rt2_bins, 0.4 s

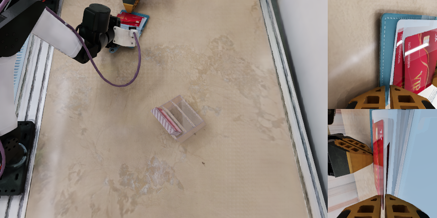R 248 140 30, 25 84 -48, -15 -46 -88, 1. L 287 220 13, -19 -65 -73, -21 -70 68, 0. Camera 382 -537 753, 2 44 -90, 100 -3 1

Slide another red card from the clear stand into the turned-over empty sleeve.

0 128 128 128 128 128 128 255 128 126 139 127 128 128 255
